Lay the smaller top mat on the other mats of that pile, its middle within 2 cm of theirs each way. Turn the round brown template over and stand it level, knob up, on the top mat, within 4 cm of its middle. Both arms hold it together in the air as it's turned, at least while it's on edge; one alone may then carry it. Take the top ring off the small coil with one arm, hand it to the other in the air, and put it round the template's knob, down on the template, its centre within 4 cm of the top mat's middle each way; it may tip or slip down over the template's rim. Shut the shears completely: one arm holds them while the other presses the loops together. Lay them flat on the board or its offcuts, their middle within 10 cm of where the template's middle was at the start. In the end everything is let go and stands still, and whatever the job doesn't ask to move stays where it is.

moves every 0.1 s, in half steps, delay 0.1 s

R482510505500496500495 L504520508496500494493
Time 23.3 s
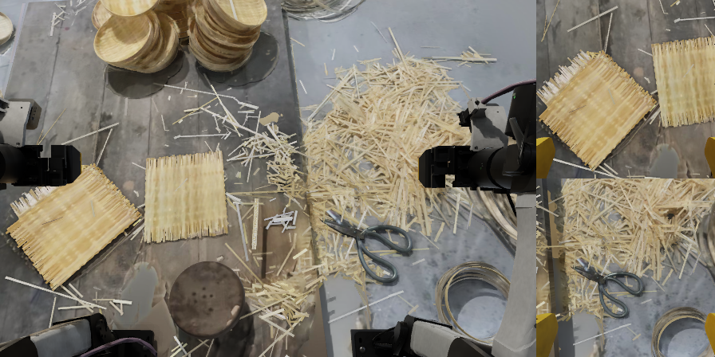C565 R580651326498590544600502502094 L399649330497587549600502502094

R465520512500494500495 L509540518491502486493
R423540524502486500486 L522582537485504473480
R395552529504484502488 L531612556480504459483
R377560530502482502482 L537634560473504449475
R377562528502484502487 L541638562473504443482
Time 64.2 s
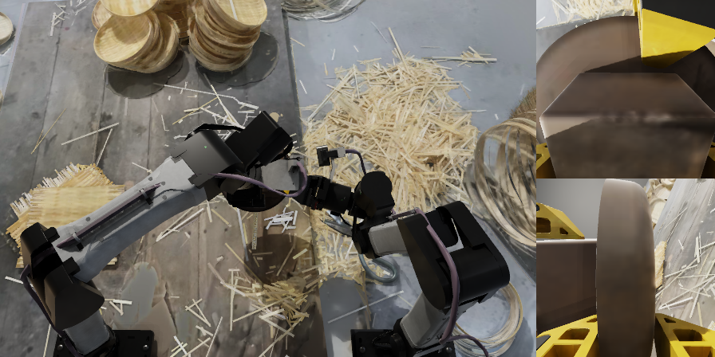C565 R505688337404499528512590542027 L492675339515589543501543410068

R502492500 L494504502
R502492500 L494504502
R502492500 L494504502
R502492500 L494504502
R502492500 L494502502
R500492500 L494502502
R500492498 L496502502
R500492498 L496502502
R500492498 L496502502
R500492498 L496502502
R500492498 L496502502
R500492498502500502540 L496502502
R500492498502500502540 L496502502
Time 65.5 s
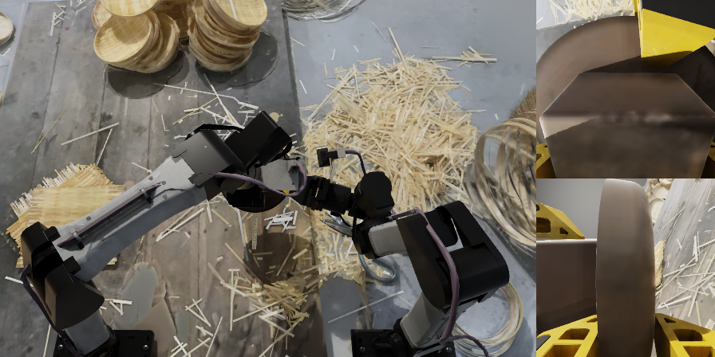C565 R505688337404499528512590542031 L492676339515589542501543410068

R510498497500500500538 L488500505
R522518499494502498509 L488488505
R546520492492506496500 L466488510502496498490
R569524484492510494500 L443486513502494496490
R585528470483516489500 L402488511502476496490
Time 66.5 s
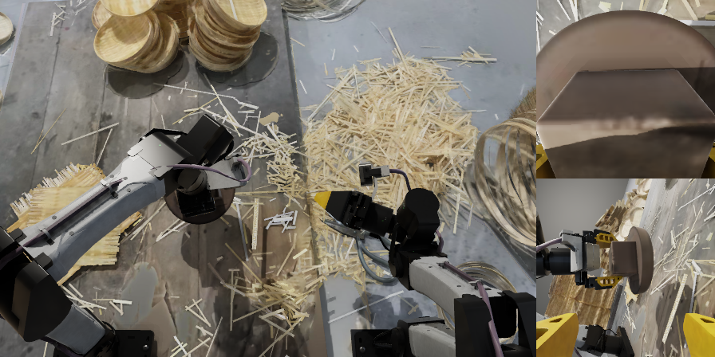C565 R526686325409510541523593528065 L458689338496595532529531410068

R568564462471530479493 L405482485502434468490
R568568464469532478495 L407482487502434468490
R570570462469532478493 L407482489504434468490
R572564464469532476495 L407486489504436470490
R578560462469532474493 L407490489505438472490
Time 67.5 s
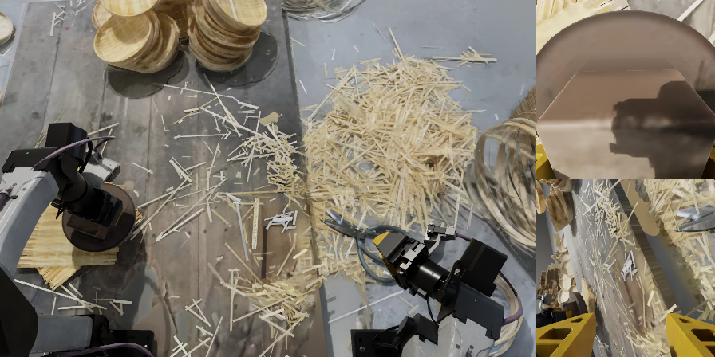C565 R557698303444552565541585467042 L399701327488599508596513475068

R605550430458526464492 L412510501499444480490
R606552422452524464495 L418504510503450482490
R610554412446526465493 L445488525511464485490
R607556402440530471495 L464474538517474489490
R605558394437534479500 L490464547522488493490
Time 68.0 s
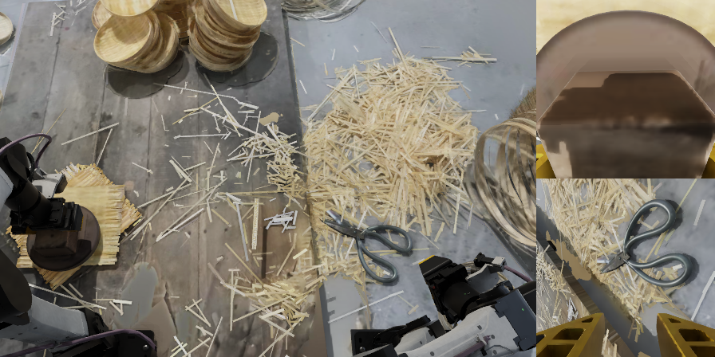C565 R581704291482577562543563435031 L378709319495600493599506512068

R603556393437536483500 L502464548522496495490
R602554391437540487500 L508464548520500495490
R598554391437546489500 L508464548520500495490
R594554389440552493500 L508464546520500495490
R588554389440556497500 L508464546522500497490
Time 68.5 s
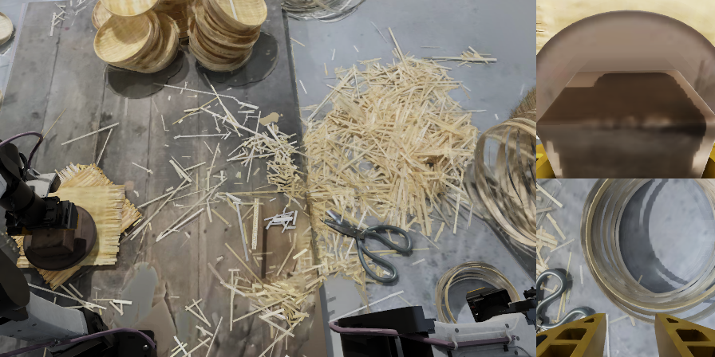C565 R608710274519592534532527409030 L376709320496600493599505516068

R559550405450550505500 L508468540518500497490
R532546420458542510500 L509476528514502497490
R505536442473530513500 L507482518510502499490
R488532459481520517500 L506488508
R479530473487512519500 L502490504
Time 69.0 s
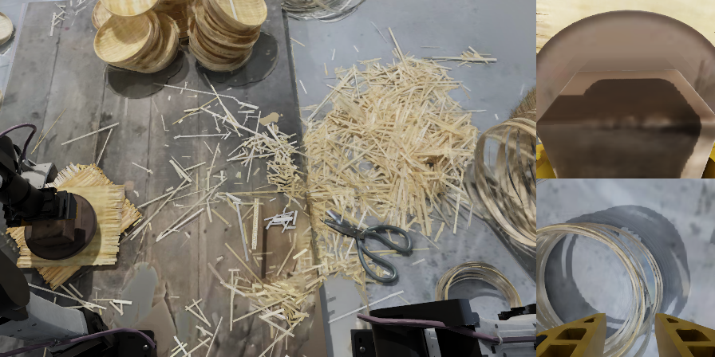C565 R621714262533594508510506401030 L377706324498600500599502517068

R479528479489508519500 L500490502
R477530481491506518500 L500494502
R477530483491506518500
R479524487493504516500
R484518491495504512500
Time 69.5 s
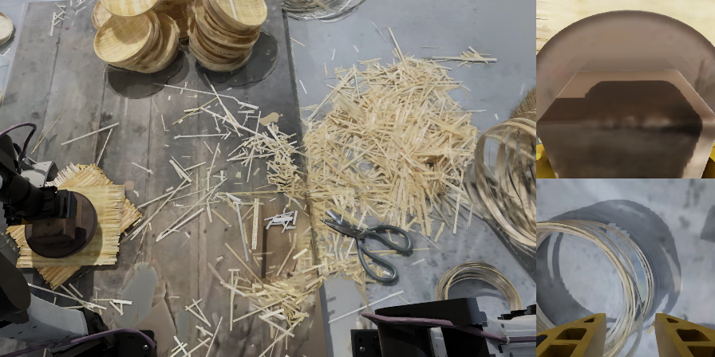C565 R621715260530595504506502400030 L377705325498600501599502516068

R488510495498502508500
R492506498
R494504500
R496504502
R496504500
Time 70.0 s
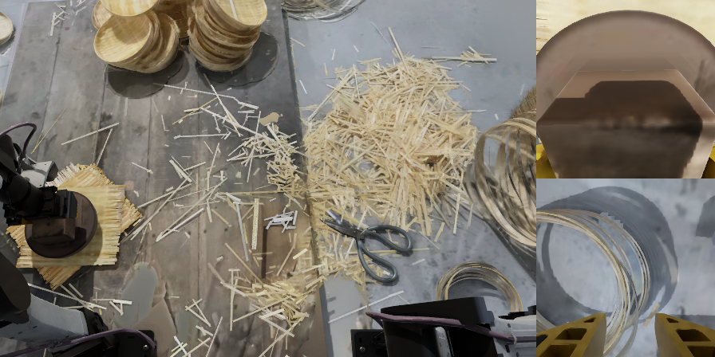C565 R619717259526597502504501400030 L377705325498600501599502516068

R496502500
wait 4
R498516504 L498508502
R498530506 L498516506
R496550506 L498526506
R492560508 L498536508
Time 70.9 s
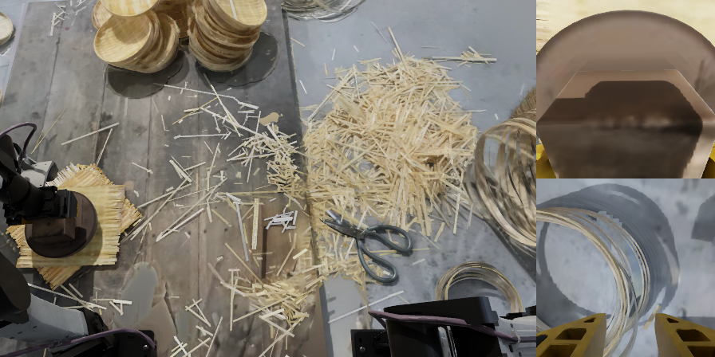C565 R619720259526596502504501400030 L377705325497600502599502516068

R492556508 L502544500
R492548508 L505550490490498497490
R494534506 L509554484488498495490
R494524506 L509554480486498493490
R496514506 L509548482488498493490
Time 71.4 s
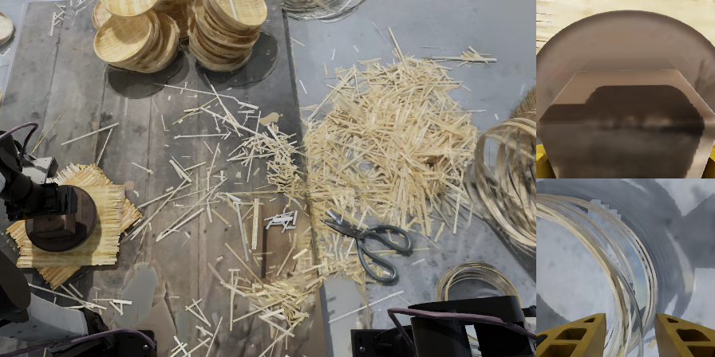C565 R619729259525597502504501400030 L376706328495600506599504516068

R498506506 L509542482488500495490
R500504506 L509540482488500495490
R500504506 L507538482488500495490
R500504506 L509538482488500495490
R498502504 L507532484490498495490
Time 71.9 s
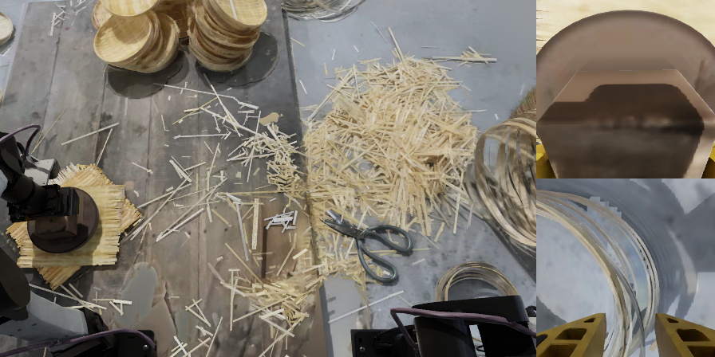C565 R619730259525597502504501400030 L376708328496600505599503516068

L505522488494498496490
L505520488494500496490
L505516488494500496490
L503516488494500496490
R502500500498498500470 L503516488494500496525
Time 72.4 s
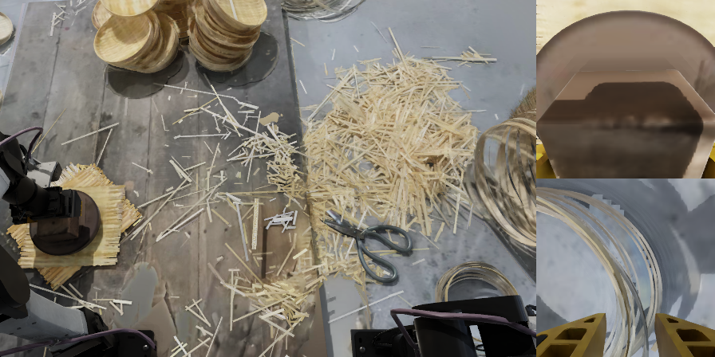C565 R618731260525597502504501400030 L376710327496600504599503516068

R500500500498498500470 L503516488494500496525
R500500500500500500492 L503512490494500498515
L500502496
hold
hold
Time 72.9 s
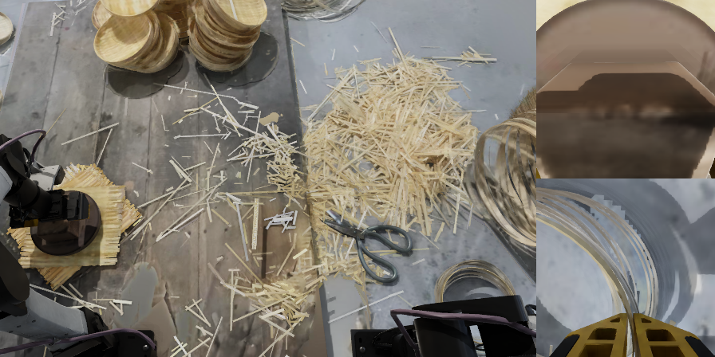C565 R618731260525597502505501400002 L377712326498600501599502516091

R500486500 L500486500
R500474500 L500474500
R498444506500496498499 L498442504
R505414514500494494499 L495412512506500502500
R494408542501480486499 L503390526512500505500
R475416565501470484498 L518384529514500507500
R450438579503464488498 L551396527520504507495
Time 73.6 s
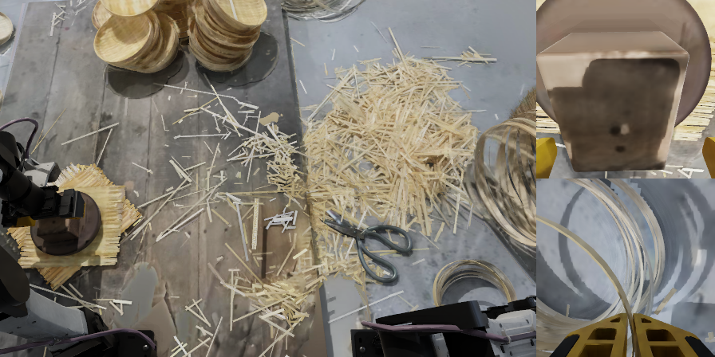C565 R611722264520598503514501401002 L379702323501600495599500516091

R448450581503466490498 L580412528526506507495
R450456577503472490498 L613432522534512502485
R448458573504476492499 L633448519538514500488
R448456571506480492498 L651466508536516494483
R446454571508480492498 L655476506534514490488
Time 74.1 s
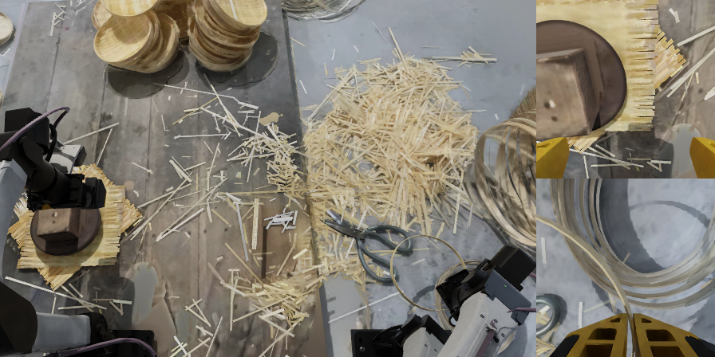C565 R595716280518598509546500411002 L400689328497599511600502503072

R440454571508480492498 L652480504534514490483
R436454569510480493498 L652478502534512490488
R426454570510478493498 L648476500532512490484
R417456568508476496498 L642476503532510492489
R404454571508472498498 L636478503532508494494
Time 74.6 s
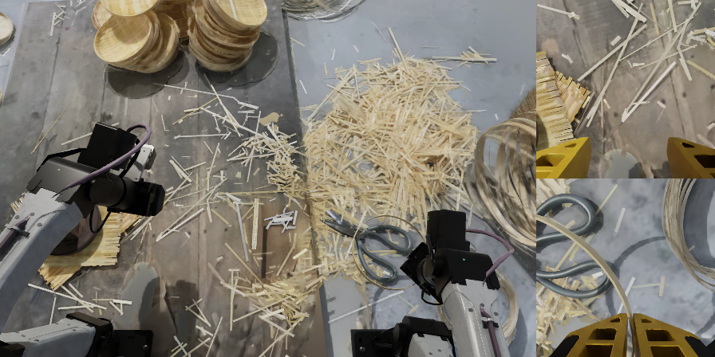C565 R578711294516597516570501429002 L435687329508594533598498482044

R392452574510468497499 L630478503532508496500
R374448579510460499498 L598484505526502499500
R362446581510454499499 L567490509520498499500
R352442588512448501498 L531486512514494499500
R346442590512444501499 L511484513510494499500
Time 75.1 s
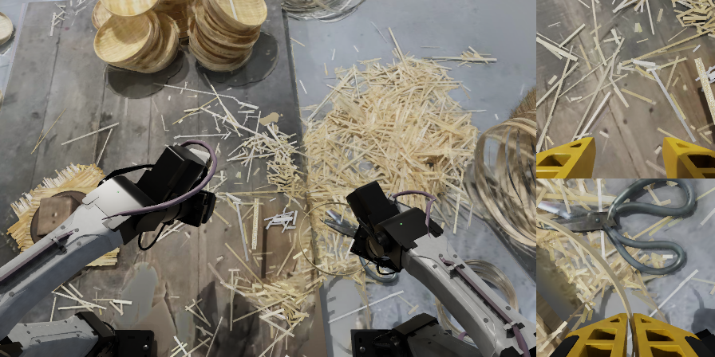C565 R552705307510598519591499458002 L459685329515588546596499471041

R344444588510440501499 L503484512508494500500
R342446588508436502499 L503484512508496498500
R342446586508432502499 L505482510508496498500
R340448580506430502498 L505482510508498498500
R373456559504440502498 L504484508506498498500
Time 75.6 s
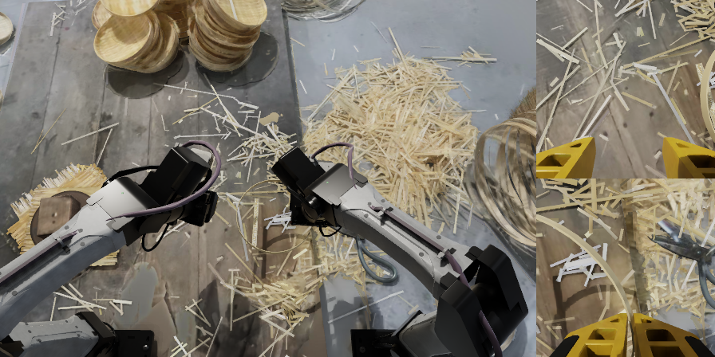C565 R520697326500597525600500496002 L459685329513587547596500473041

R404464543502450502498 L504484508
R447474523500468502499 L504486506
R469480514502480502498 L504488504
R482484505502488502499 L504492502
R486484505502492502498 L502494502
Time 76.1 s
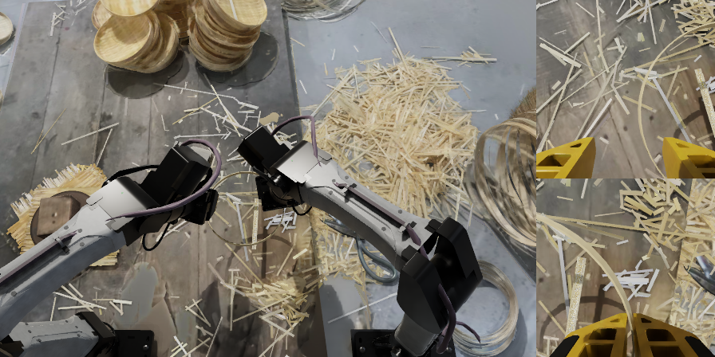C565 R506694333495597525598500519002 L460684330513586549597500474041

R488484505500494504498 L502494502
R488484505500494504498
R490488505
R494494502
hold
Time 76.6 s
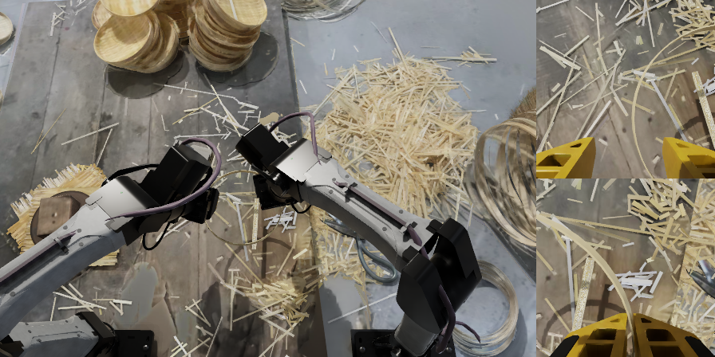C565 R505692333493597525598501522002 L460683330514586550597500474041

hold
hold
hold
L502514502
L504526506
L507542510
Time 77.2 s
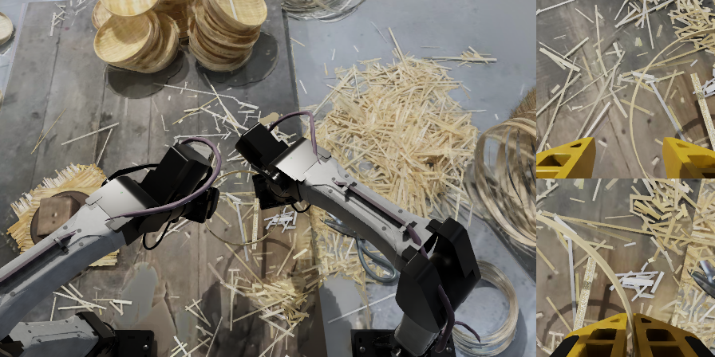C565 R505692333493597524597502523002 L461682331515585551597499474041

L500564508494500506500
L494576504490500509500
L490572501489500511500
L490554495490500509500
L488542493490502509500
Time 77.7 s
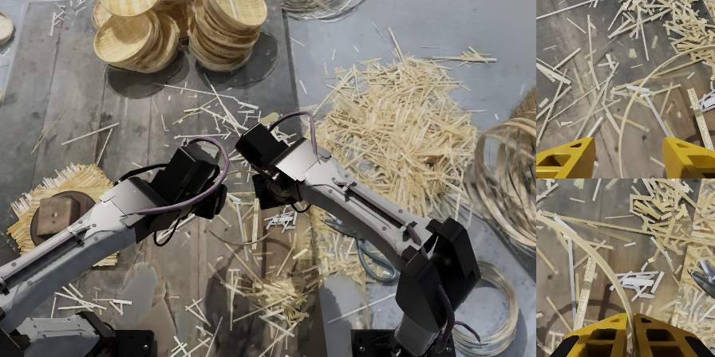C565 R505692333493597524597502523002 L464687335516583553596498474041

L486538491492500506500
L486536491492500506500
L486536491492500508500
L485536489490500509500
L488530493492500506500
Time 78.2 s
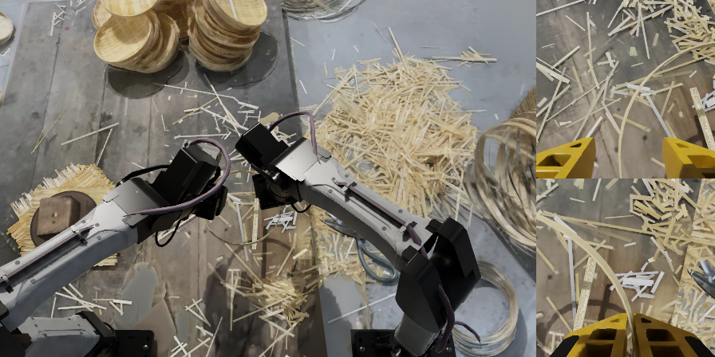C565 R505692333493597524597502523002 L464689334516584552597498474041

L490520495494502504500
L494510496
L498504498
hold
hold
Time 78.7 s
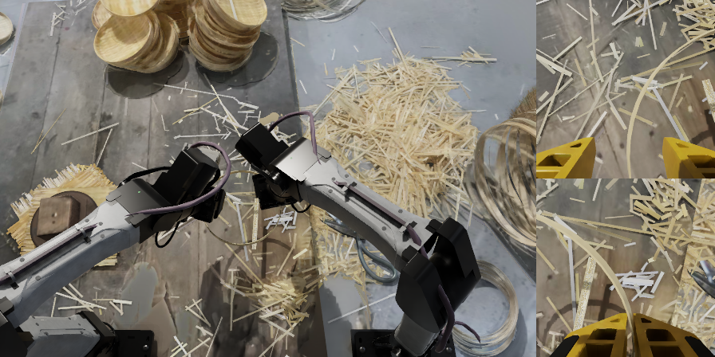C565 R505692333493597524597502523002 L462692334514585550596500474041

L502502498500500500460
L502502498500500500460
L500500498500500500486
hold
hold
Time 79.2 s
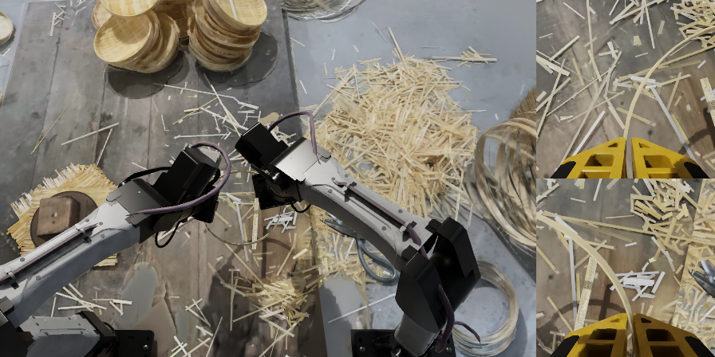C565 R504692333492597524597502523002 L462692334514586550596500473002

hold
R502500500502502498533
R502502500502502498533 L498500500
R504488498502500498519
R504476494
R512464491502496500500 L496502502
R519456489504490502500 L492506504
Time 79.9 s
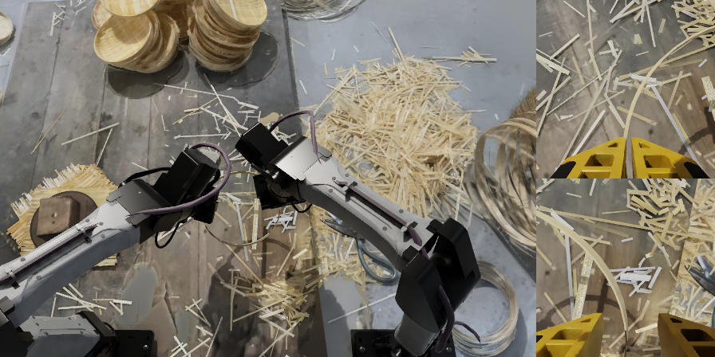C565 R505691332494597523597500523033 L462692333514586549596500473002

R560490489508470504508 L468514504502496502499
R594522491510452507508 L448514507504494500499
R632560487508438504511 L406502501508490502499
R637586479504426498508 L376486496512488501499
R631596471502416498510 L361478493514488503499
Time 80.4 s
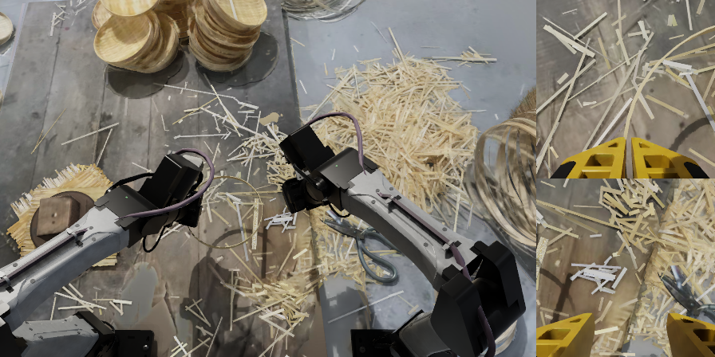C565 R522695333488595528592500539047 L449697332507587549598503480002

R623594470502410500507 L361480491514488505499
R617592470504406504510 L361488487510492507499
R613590470506404506507 L361492485508492508499
R609590468506404508500 L361492483509496510499
R605596469506404508500 L365494483509498510499
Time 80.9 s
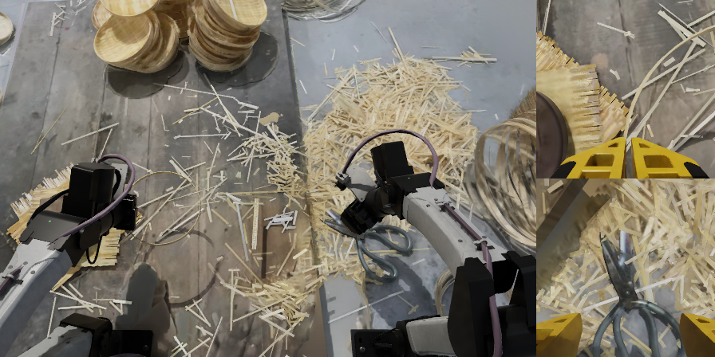C565 R553714333480596521568498573061 L415695330493583555600509499002

R576584468504416508500 L367492485509500510499
R549562471507428510500 L371492489511502509499
R513532481509448510500 L371488493513504509499
R497516488509468510500 L371488493513506509499
R488504493509480510500 L374492495510506507499
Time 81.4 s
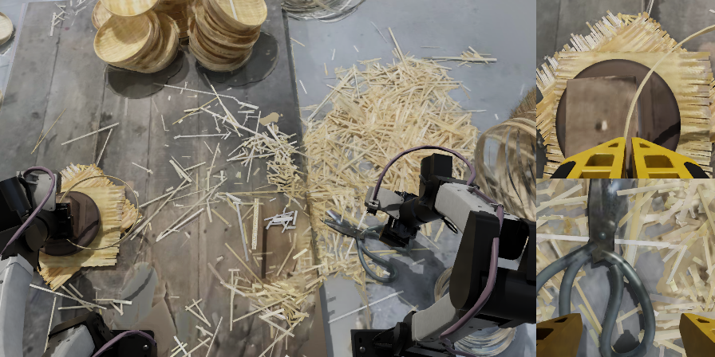C565 R569727330472595511535499594061 L381695324478580556598516516002

R488504493504490508500 L374486501511506509499
R487504491502494508500 L400474511514508509499
R489504491500498508500 L421460522517510511499
R489506489498498508500 L457460524516512509499
R493506488 L477462527514510507499
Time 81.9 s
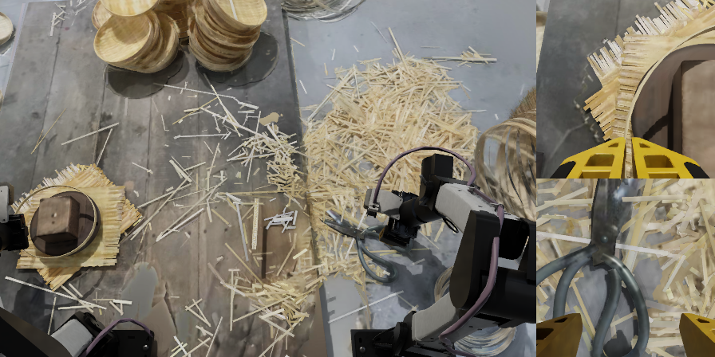C565 R568727331470594512529497596061 L359698319473580554596518521002

R496504492 L489462527514510507499
R498504494 L489462525512508505499
L489464525512506505499
L489464523512506505499
L493474516510504503499
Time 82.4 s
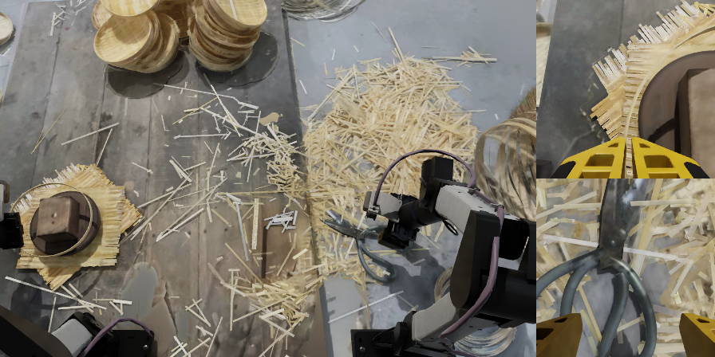C565 R567727329467594512529498596061 L358696321474578557596519518002

L497484510506502502499
L498492506
L498494504
hold
hold
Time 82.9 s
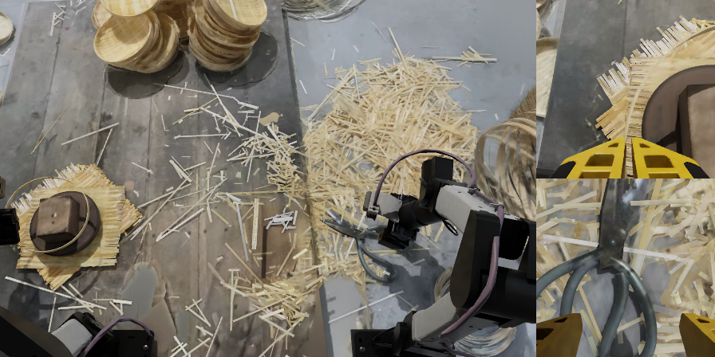C565 R567727329467594511529498596061 L357694322474575560596519518002

hold
hold
R500512502 L496504500
R498524504 L494506502
R494546502500502498500 L490512505498500498499
R492560502 L488518505
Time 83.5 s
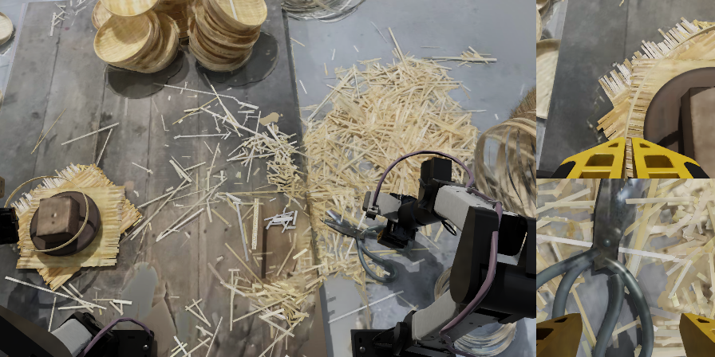C565 R567730331468594513529496596061 L357694323474575560596520518002

R492558498 L492530502
R492552494494502500500 L498540496498500500499
R492540496 L506556492
R492536496 L513578485492500492499
R492526496 L515584485489500491499
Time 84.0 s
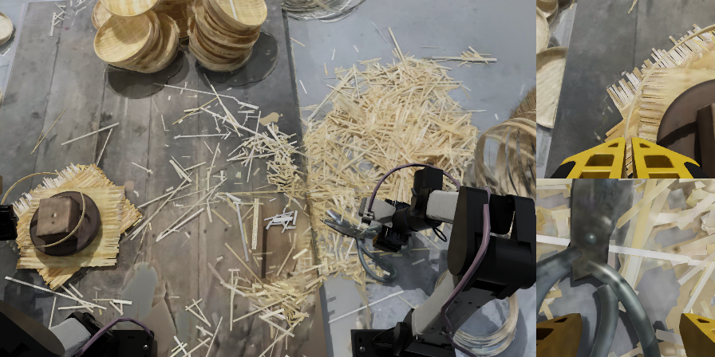C565 R567741331468594514531496595061 L353697326471572563596522519002

R492518496 L513580485489500491499
R492508498 L513568485492500492499
R494504498 L515558485492500492499
R494502498 L515544483492500494499
R492502498 L517536483492500494499
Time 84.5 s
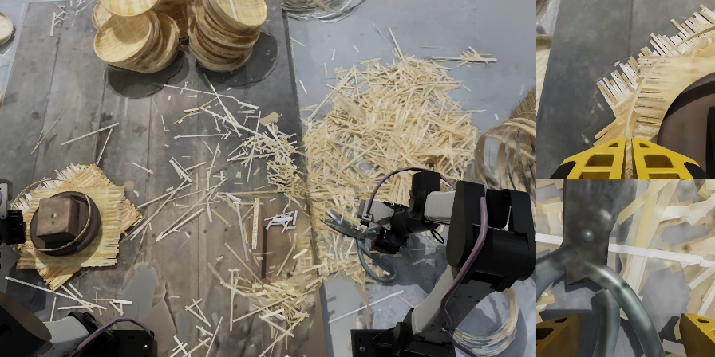C565 R567744331468594513531497595061 L353705326472574562596521518002

R494502498 L517532483494500494499
R494502498 L517530483494500494499
R494502498 L517530483494500494499
R494502498 L517530483492500494499
R496502498 L513524487494500496499
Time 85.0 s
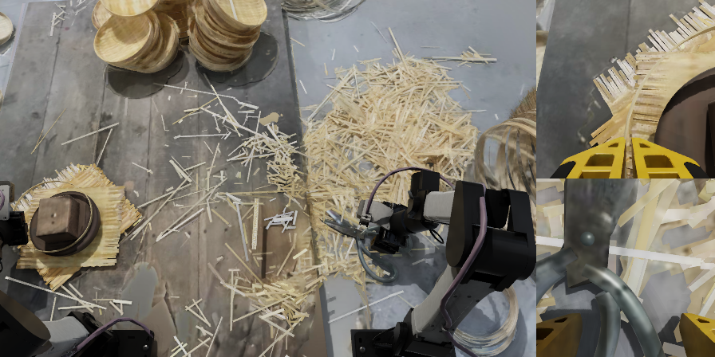C565 R567744331468594513531497595061 L353707326473574561596520518002

L509518489494500496499
L507516490
L506512492
L504510494
L504510494
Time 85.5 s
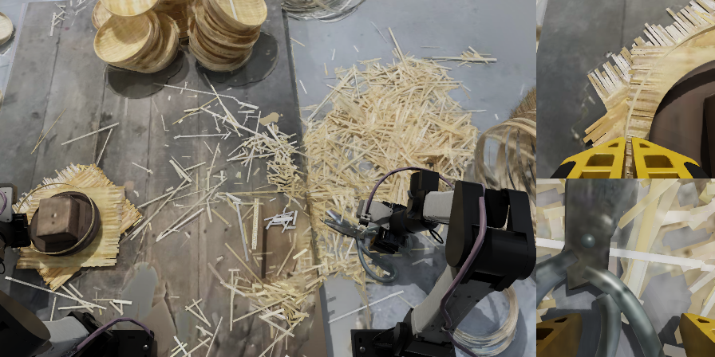C565 R567744331468594513531497595061 L354708325474575561596519518002

L502508494
L500504496
hold
hold
hold
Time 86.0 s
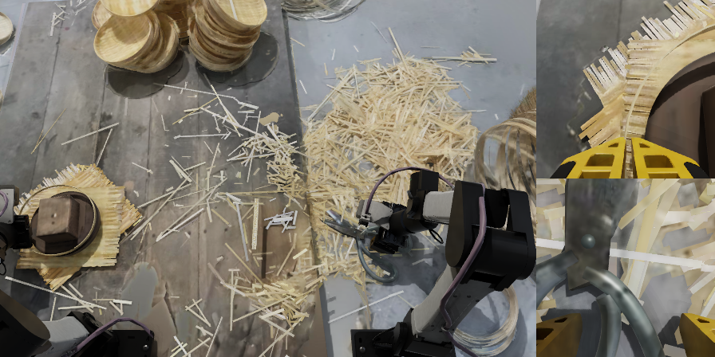C565 R567744331468594513531497595061 L355709324475576559597519517002

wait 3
R500502498498500498460 L498498502502500502520
R500502498498500498460 L498498502502500502520
R504500504500500498472 L498494504502498500513
R504500504500500498481 L496490508
R506500504502500498481 L496488508
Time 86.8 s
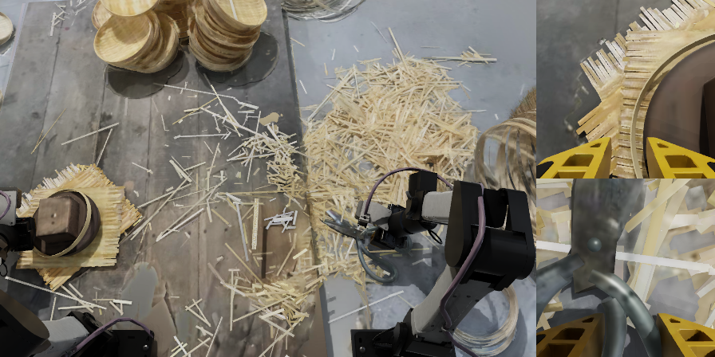C565 R566744330467594512531499595031 L355711323475578558597519517021

R506500504500500498481 L496488506
R504500504 L494490506
R504500504 L494490506
R504500504 L496490506
R504500504 L496490506
R504500504 L496490506
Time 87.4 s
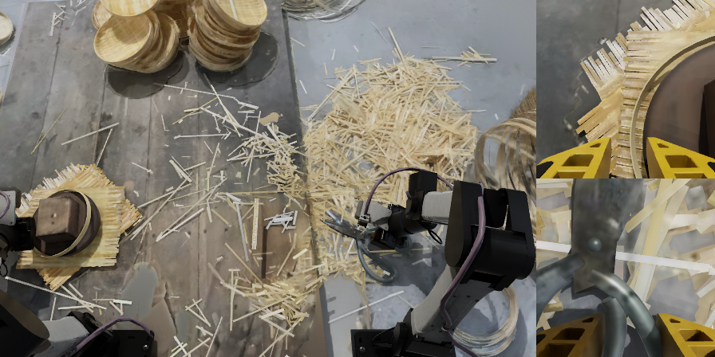C565 R566744330467594512531499595031 L355711323474578558597518518021

R504500504 L496490504
R504500504 L494490504
R504500504 L496490504
R504500504 L496492504
R504500504 L498494504
R504500504 L500496502
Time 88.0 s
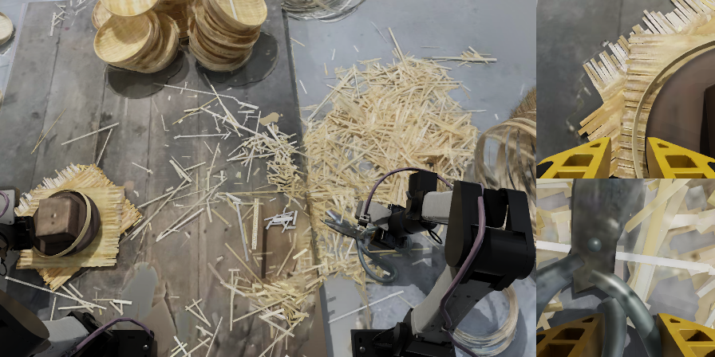C565 R566744330467594512531499595031 L354710324474577558596519518021

R504500504
R504500504
R504500504
R504494504 L502486500
R504488504 L502474500
R510464499 L502444500
R516440493 L502422500
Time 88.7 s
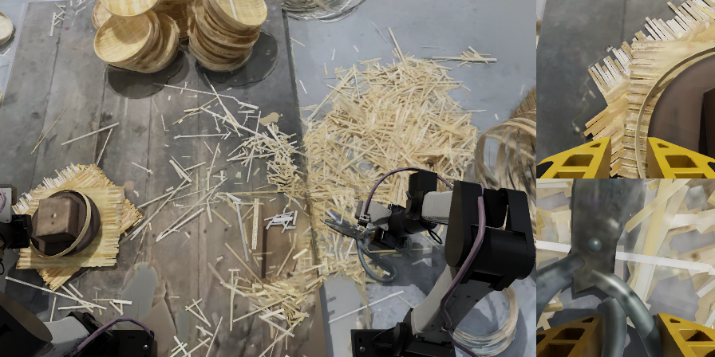C565 R566744330467594511531500595031 L354707324474577558596519519021

R514398503508500498490 L518408501
R511362525518500501490 L534406502504502502500
R500348542522504501490 L566432499504518498500
R492350548524508503490 L584454498504530492500
R450382547520522503490 L608480496503548486494
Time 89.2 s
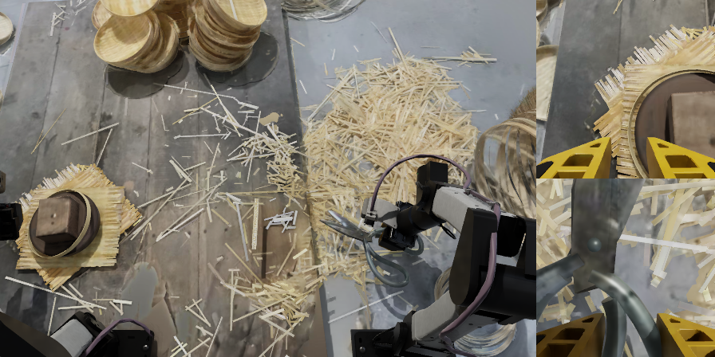C565 R567728325470595505530505595031 L361689323477576561597518514021

R408412545518536505490 L624490502505564484494
R366438543513552509490 L634496503509576484494
R354452538509566512490 L640500501511580481500
R349462526503576514490 L642510499511582481495
R353468520499584514490 L646522494511584479500
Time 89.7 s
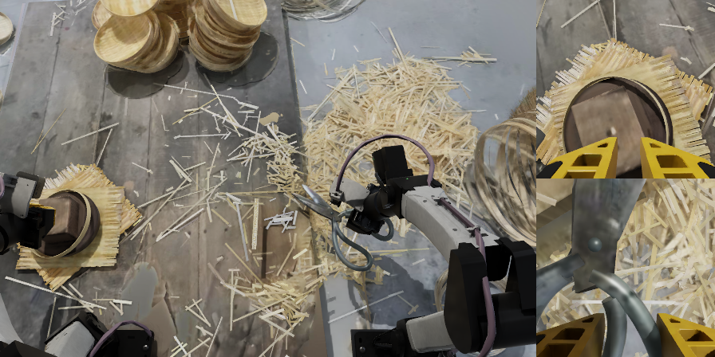C565 R545717332474595517544496590031 L385686324510575566597508476011

R355468526499588514490 L648540490509584478500
R354466538501588514490 L651558482507582476500
R350460550507588514490 L651576478505582474500
R349454554509588516490 L647582476507580474500
R350454550509586516490 L645590474507578474500
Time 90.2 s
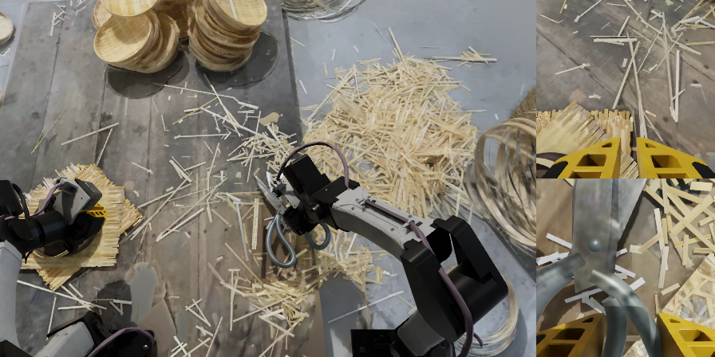C565 R514718332483596523576498564031 L414693326551566554570504429008

R352454546509584516490 L643596469503576472500
R386470542511570515490 L638598463499572472492
R418484538513556517490 L632598459497570474492
R462490532511538513490 L610590460495550480500
R479488529511524511490 L586584461491532484500
